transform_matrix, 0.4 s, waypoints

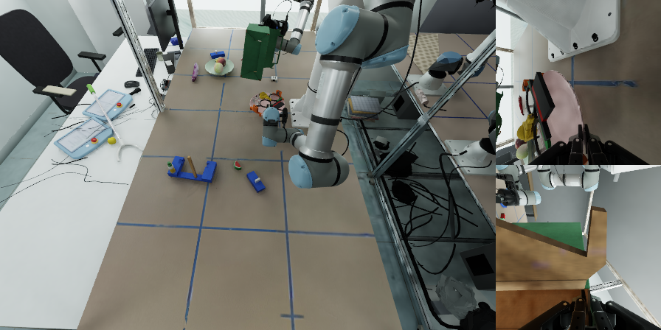R 347 -310 400, 54 77 33, -13 -30 94, 4. L 284 102 66, -3 -72 -69, 1 69 -73, 6. Camera 388 1115 996, 1 -56 -83, -100 -3 1
right matrix: -0.828 -0.135 0.544 0.347 0.557 -0.304 0.773 -0.310 0.061 0.943 0.327 0.400; gripper: 0.004
left matrix: -1.000 0.012 -0.026 0.284 0.027 0.689 -0.725 0.102 0.009 -0.725 -0.689 0.066; gripper: 0.006

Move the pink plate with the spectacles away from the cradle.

right matrix: -0.828 -0.136 0.544 0.347 0.558 -0.304 0.772 -0.310 0.060 0.943 0.327 0.400; gripper: 0.000
left matrix: -0.999 0.014 -0.029 0.282 0.031 0.686 -0.727 0.102 0.009 -0.727 -0.687 0.043; gripper: 0.000
